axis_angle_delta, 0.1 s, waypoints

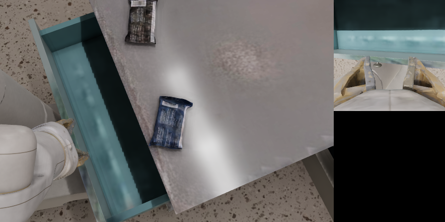R 181 -123 -18, 16 35 -92, 20 -93 -32, 58. Camera 329 -299 625, 6 30 -95, 98 -19 0

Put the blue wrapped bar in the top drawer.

position: 2.9 -1.2 2.9; rotation: -0.40 -0.24 0.89 2.6; gripper: 7.0
